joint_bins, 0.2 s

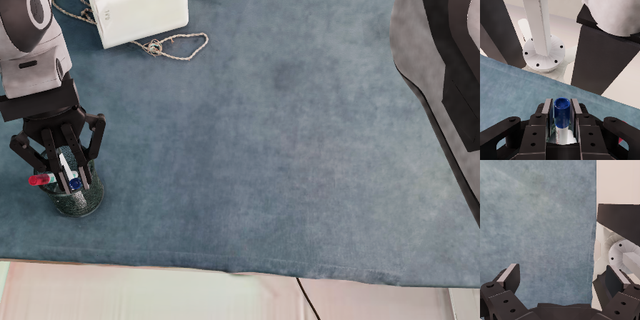R joints 1 -42 -1 -152 0 112 44, 333 -247 321, 2 0 -100, -100 -2 -2, 85. L joints -15 -1 20 -148 -12 112 124, 289 229 123, -54 -24 -80, -41 91 0, 19. Camera -55 -50 916, 45 6 -89, 13 -99 0

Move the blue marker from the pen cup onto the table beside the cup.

128 128 128 128 128 128 128 255 128 127 128 128 128 127 128 0
